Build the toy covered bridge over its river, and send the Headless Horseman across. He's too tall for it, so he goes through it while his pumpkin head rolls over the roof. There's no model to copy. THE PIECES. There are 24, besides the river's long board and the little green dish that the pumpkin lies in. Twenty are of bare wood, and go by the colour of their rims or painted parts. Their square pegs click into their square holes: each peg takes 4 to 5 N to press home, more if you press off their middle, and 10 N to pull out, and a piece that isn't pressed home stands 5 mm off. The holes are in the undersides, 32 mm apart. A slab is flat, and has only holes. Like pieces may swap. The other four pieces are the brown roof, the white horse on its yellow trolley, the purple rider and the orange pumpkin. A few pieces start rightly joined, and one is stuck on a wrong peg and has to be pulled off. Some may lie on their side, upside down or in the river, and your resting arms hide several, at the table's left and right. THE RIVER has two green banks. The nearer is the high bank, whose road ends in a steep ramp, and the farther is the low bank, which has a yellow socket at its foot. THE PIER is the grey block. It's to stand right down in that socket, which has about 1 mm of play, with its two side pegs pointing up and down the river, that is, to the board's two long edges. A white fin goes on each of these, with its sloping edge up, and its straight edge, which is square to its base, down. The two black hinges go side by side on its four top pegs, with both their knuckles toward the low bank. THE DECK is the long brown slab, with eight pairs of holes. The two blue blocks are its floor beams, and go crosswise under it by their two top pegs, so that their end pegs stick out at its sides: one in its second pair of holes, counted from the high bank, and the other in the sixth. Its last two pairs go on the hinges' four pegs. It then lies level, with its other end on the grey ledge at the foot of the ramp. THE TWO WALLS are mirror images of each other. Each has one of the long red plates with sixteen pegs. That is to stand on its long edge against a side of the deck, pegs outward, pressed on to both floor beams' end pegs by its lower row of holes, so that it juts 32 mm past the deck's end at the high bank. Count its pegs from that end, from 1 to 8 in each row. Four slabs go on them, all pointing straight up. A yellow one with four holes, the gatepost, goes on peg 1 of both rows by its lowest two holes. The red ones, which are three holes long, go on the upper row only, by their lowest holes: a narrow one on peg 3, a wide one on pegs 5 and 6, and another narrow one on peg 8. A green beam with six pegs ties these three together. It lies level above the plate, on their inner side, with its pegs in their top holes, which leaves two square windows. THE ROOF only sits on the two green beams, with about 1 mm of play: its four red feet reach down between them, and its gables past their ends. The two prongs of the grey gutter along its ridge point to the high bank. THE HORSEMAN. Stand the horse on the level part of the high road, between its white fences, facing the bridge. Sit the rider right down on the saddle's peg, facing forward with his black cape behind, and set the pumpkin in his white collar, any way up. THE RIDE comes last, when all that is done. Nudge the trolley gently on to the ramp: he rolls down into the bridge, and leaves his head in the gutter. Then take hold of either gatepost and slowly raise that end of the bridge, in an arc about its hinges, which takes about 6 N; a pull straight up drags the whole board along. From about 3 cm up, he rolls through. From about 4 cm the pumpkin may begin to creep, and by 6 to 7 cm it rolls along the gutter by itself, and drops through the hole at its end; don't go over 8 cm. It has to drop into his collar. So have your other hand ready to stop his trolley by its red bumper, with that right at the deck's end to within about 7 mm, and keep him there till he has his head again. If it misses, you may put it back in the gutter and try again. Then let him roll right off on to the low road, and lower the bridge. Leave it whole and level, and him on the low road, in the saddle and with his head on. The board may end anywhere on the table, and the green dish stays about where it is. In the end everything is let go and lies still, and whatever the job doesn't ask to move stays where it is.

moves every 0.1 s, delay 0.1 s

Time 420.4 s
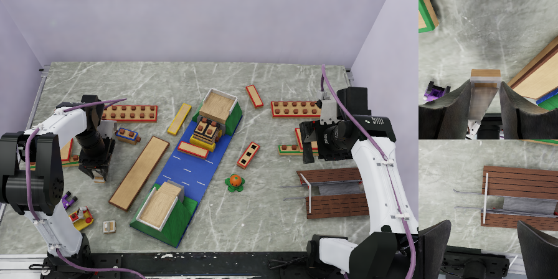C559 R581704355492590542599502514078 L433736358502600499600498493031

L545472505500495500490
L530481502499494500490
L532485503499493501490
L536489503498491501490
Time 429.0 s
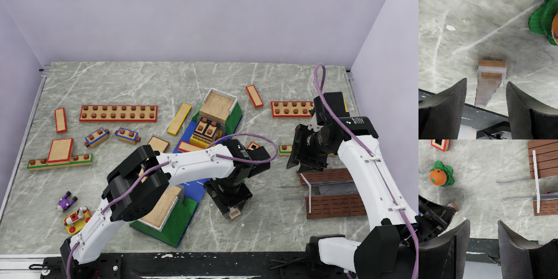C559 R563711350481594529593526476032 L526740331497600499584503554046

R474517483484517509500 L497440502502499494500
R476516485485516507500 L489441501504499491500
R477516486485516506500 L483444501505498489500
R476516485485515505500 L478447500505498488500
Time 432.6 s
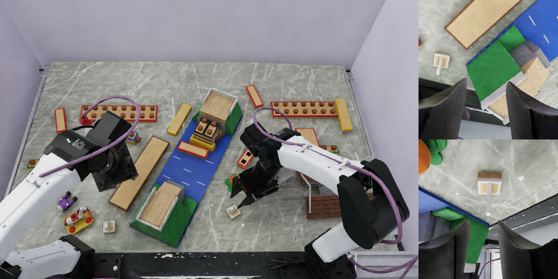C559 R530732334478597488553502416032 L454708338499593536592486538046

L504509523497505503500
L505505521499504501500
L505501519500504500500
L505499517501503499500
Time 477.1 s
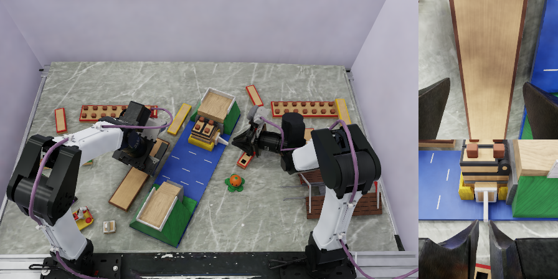C559 R527733385411525538539501592012 L458743366514596525590498456086

L498509491
L497509491497500501500
L498508491
L499506494
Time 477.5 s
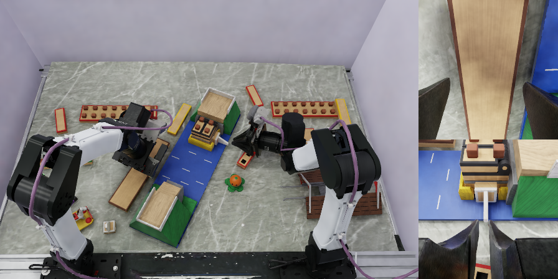C559 R527733385411525538539501592012 L457745364514596523590498456086

L500502497
hold
hold
hold
L500500501500500500460
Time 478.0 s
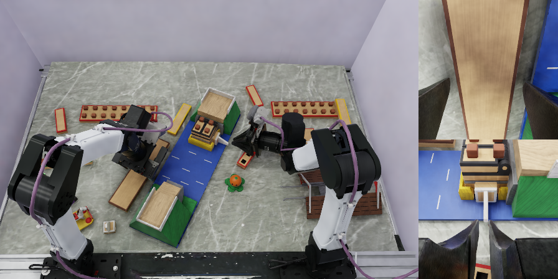C559 R527733385411525538539501592012 L457746363513597522590498456086

L500500500500500500460
L500500500500500500460
L500499501500500500460
L500500501500500500460
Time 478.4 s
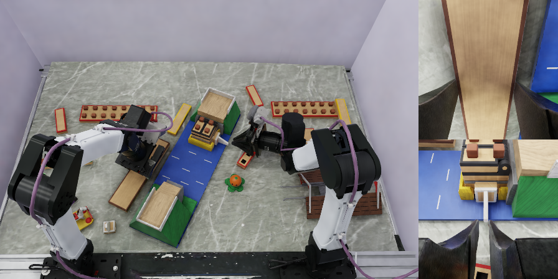C559 R527733385411525538539501592012 L457746363514597522590498456064

L500500500500500500460
L500499501
hold
L500494500
L500490500
L500484500
L500478500
L500474501
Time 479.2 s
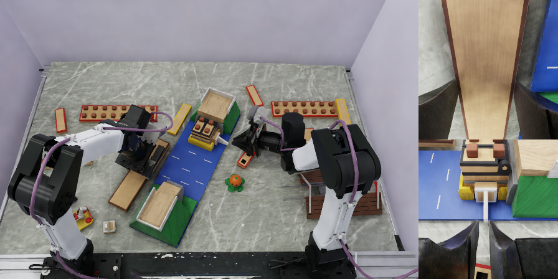C559 R527733385411525538539501592012 L457745363513597521590497456064

L501471502
L501473504503500499490
L501477505504500499490
L501481505504500499490
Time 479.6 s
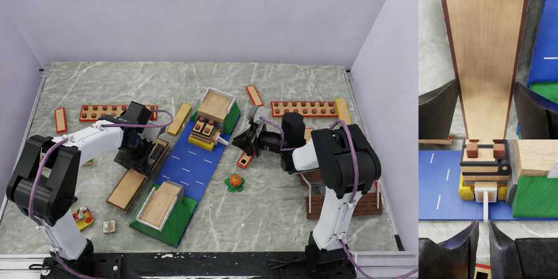C559 R527733385411525538539501592012 L457742362512597519590497456064

L502484505504500499490
L502484506504500499490
L502484506504500499490
L502485506504500499490
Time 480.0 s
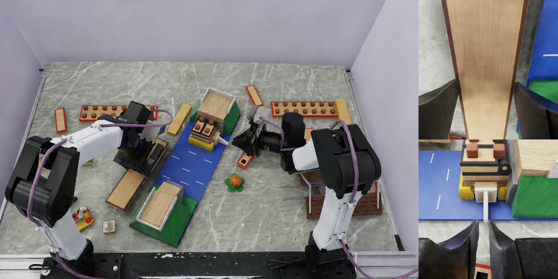C559 R527733385411525538539501592012 L457741362512597519590498456064

L502489505503500499490
L501495502
hold
L500502499
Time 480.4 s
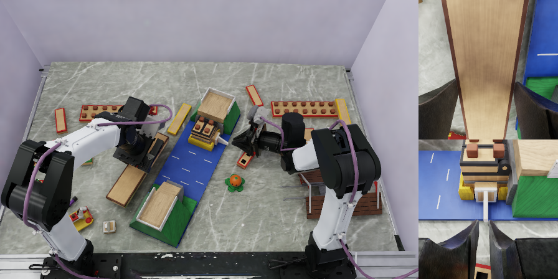C559 R527733385411525538539501592012 L457737364513597523590498456064

L500502499
L500502500
L500502500
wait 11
L495491500498500501490
L490480500496500501490
L482475511497498501490
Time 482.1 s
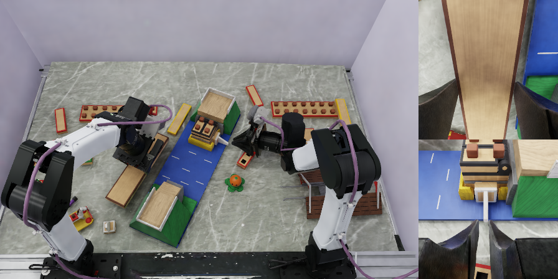C559 R527733385411525538539501592012 L457736363513597522590498456064

L475474521498496500490
L471481523498496500490
L470490524498496501490
L475496521497498500490
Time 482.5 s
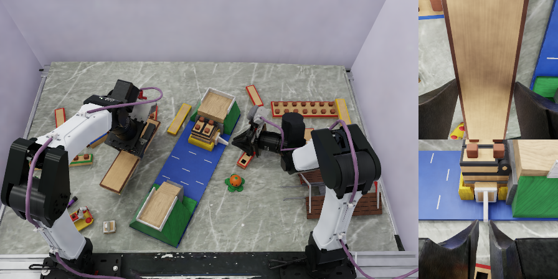C559 R527733385411525538539501592012 L450728373511596525593499463064

L478499520498498499490
L481499518
L485498514500499499490
L489501510
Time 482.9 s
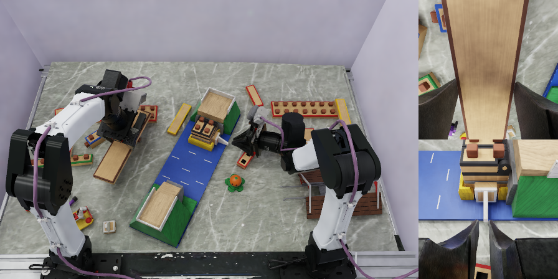C559 R527733385411525538539501592012 L444729379510596525594499467064

L492504507499501499490
L492507506
L492507507499500499490
L493505508
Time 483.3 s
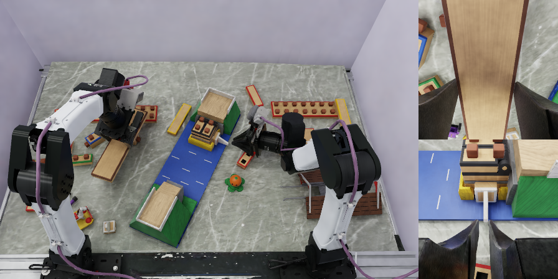C559 R527733385411525538539501592012 L442731380509597523595499468064

L494504509
L494504509502500499490
L495502508
L495500507
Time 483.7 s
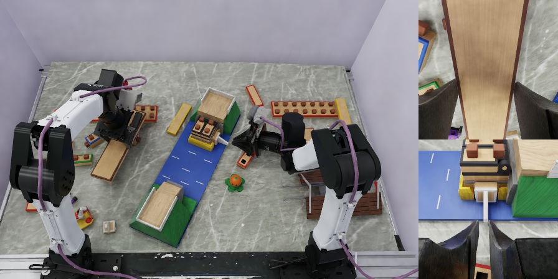C559 R527733385411525538539501592012 L441733381509597523595499469064

L496500505
L496500503
L496500503
L496500502
L497500502
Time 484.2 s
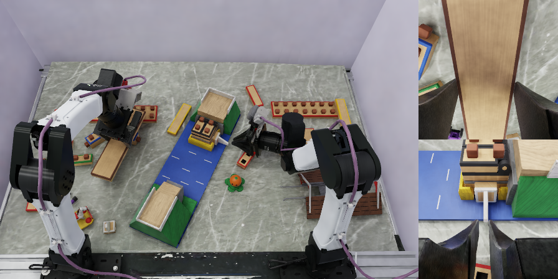C559 R527733385411525538539501592012 L440733382509597524595499469064

L499500502
hold
hold
hold
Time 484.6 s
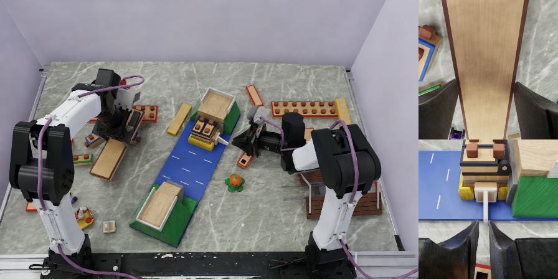C559 R527733385411525538539501592012 L440733382510597524595498468064

L501498501
L500498501
hold
hold
hold
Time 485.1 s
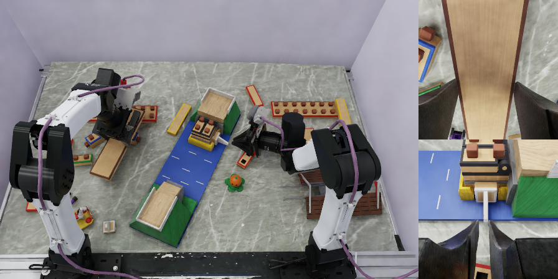C559 R527733385411525538539501592012 L440733383510597524595498468064

hold
R495488493497498500540
R490476486494496500540
R482455481495493502540
R475440479497490504529
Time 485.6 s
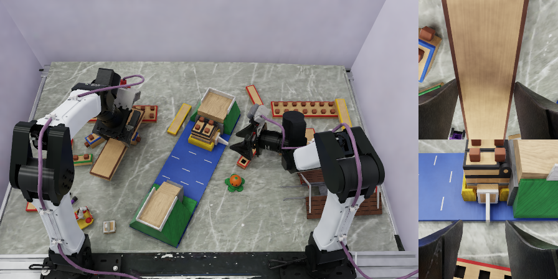C559 R527726384411525537539501592054 L440733383510597524595498468064

R462441472499485506524
R454448466499482507511
R452470463499480507500
R453486464499480507500
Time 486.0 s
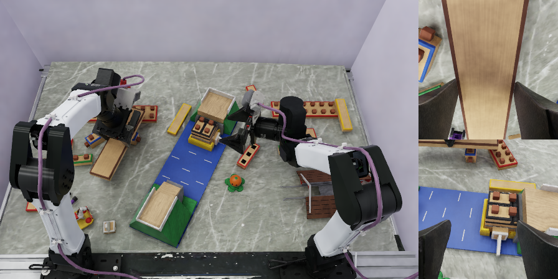C559 R515706377405516526525497597078 L440733383510597524595498468064

R456494467500481507500
R458504471501482507500
R461515473501483506500
R465520476501485505500
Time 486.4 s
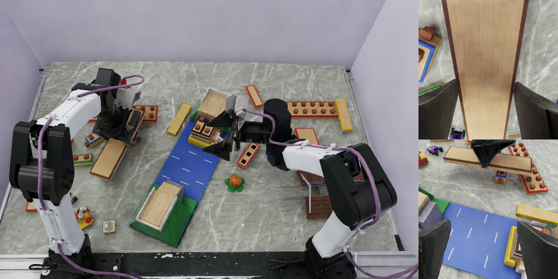C559 R502706368401510509509497600078 L440733383510597524595498468064

R474516481501489504500
R481515483500491502500
R486515486498493501500
R489519487497494500500
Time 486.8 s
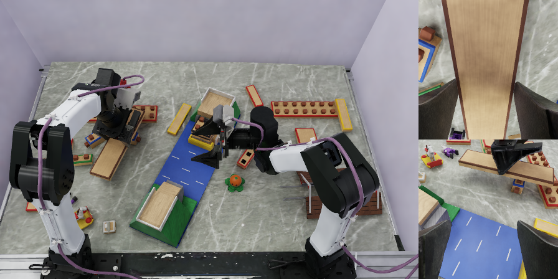C559 R496710365400507501501495600078 L440733383510597524595498468064

R490522487496494499500
R491520488496495499500
R492518488496495499500
R492517488496495499500
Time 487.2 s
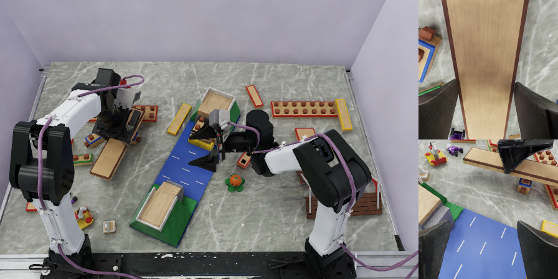C559 R494713363400507498498496600078 L440733383510597524595498468064

R492518488496495499500
R493518488496495498500
R494516489496496498500
R495513491496497499500
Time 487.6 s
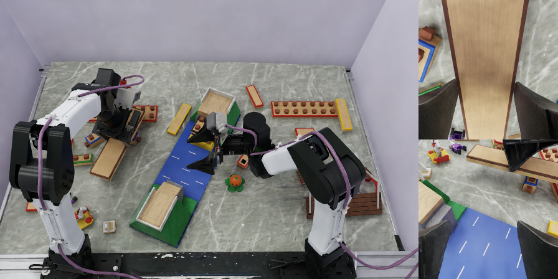C559 R493716362400508496496498600078 L440733383510597524595498468064

R496511492497497499500
R496511492497497499500
R497511492497497499500
R497510492497497499500
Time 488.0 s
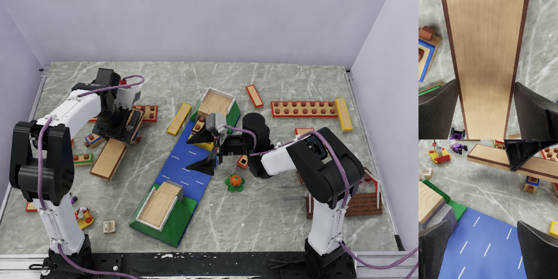C559 R493716362400508496496498600078 L440733383510597524595498468064

R497509493497497499500
R498506495498498499500
R500503497
hold
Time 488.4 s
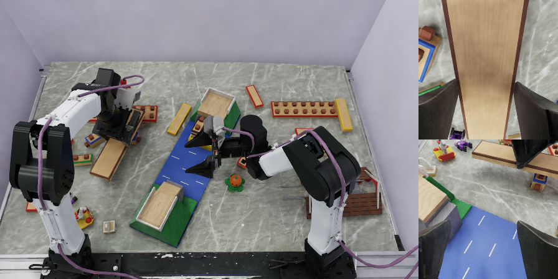C559 R492718360401508493493500600078 L440733383510597524595498468064

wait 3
L506493491
L512486483
L521487472501502499490
L528491463502503499490
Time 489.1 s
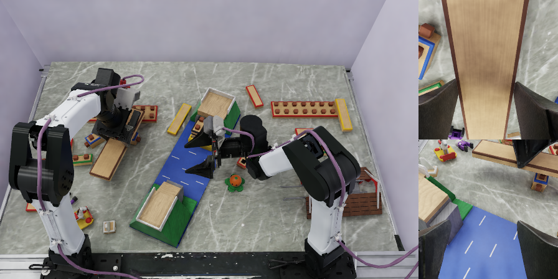C559 R492718360401508493493500600078 L441730381510596525595498468064

L531500458502504499490
L528513462501504499490
L523521471502503499490
L519523478503502499490
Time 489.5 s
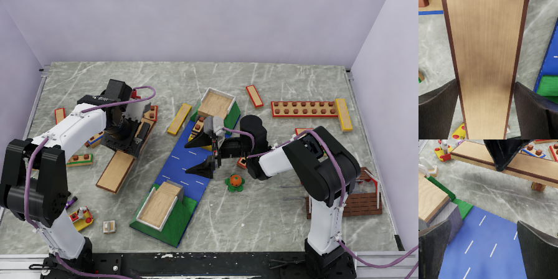C559 R492718360401508493493500600078 L450731368513596524593497462064

L516520484503501499490
L511516491503501500490
L507514495503500500490
L503514496
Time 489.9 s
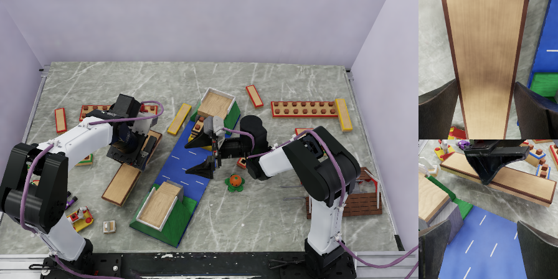C559 R492718360401508493493500600078 L453736364514596524592496460064

L502515494501500501490
L502514493
L502514493500501501490
L502515492
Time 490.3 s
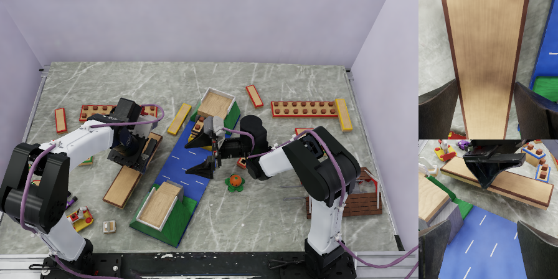C559 R492718360401508493493500600078 L453739363514596524592497461064

L501516492498501502490
L502514493
L502512494
L501512494
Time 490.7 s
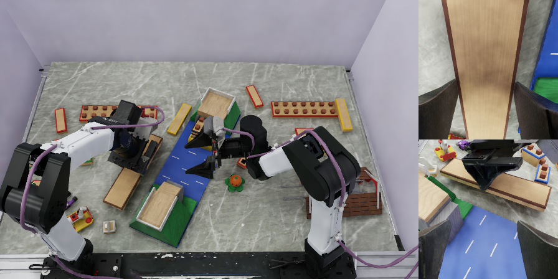C559 R492718360401508493493500600078 L454740363514596524592497460064

L501512494
L501512494
L501511494
L500508495
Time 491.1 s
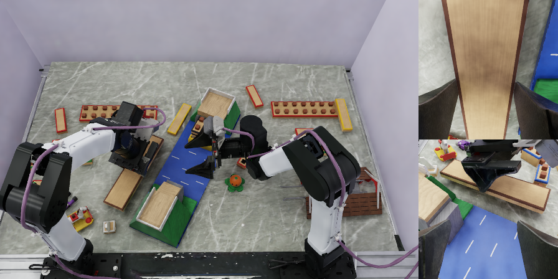C559 R492718360401508493493500600078 L454742362513596523591497459064

L499504498
hold
hold
hold
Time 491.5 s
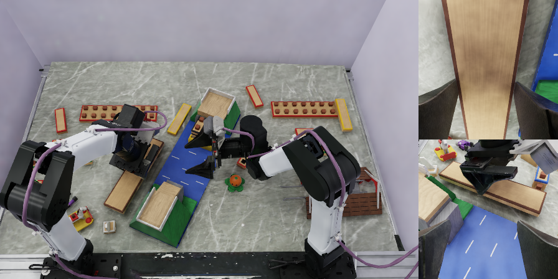C559 R492718360401508493493500600078 L454743361513597523591498460064

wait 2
L500505499
L500509499
L500511499
L501510500
L501505502
